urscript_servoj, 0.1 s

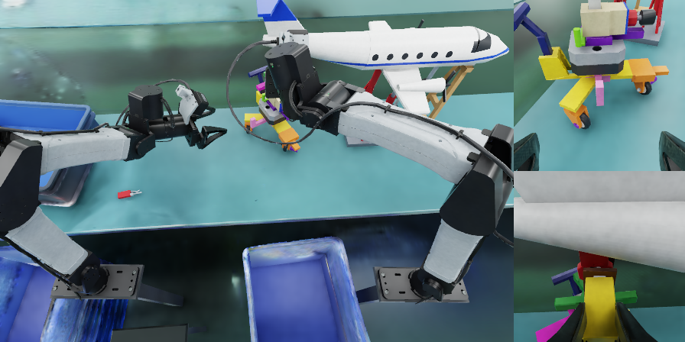R joints 50 111 100 -16 42 20, 438 -60 284, 94 7 -33, 6 -100 -2, 20. L joints -24 101 54 22 35 16, 391 117 151, 44 -83 -34, -89 -46 -2, 78. Camera -85 -3 714, 49 1 -87, 1 -100 -1
servoj([0.8656, 1.9394, 1.7411, -0.2756, 0.7381, 0.3563]) # right
rq_move(203) # right
servoj([-0.4268, 1.7566, 0.9445, 0.3833, 0.6122, 0.2745]) # left
rq_move(51) # left

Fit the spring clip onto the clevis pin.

rq_move(211) # right
servoj([-0.3540, 1.6540, 0.8959, 0.1973, 0.6859, 0.4552]) # left
rq_move(50) # left
